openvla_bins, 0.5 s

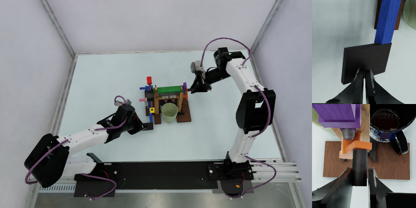R 171 -68 939, -84 33 43, -8 -86 51, 13. L -59 110 985, 47 -10 88, 77 -45 -46, 0. Camera 961, -3 -50 -87

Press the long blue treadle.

128 146 140 124 128 128 0 129 137 143 129 128 128 0
